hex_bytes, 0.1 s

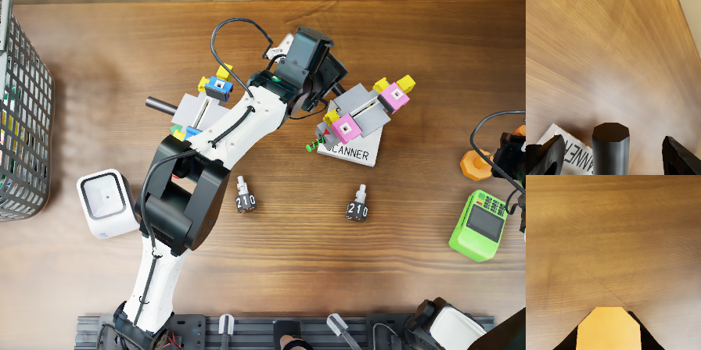R 440 750 304, 11 64 76, 99 0 -14, 20. L 124 807 469, 48 70 53, 59 -70 40, 63. Camera 906, -1 95 30, 100 1 0

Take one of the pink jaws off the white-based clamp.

8008008007FD80A7FCFFF800800800800800800C7E
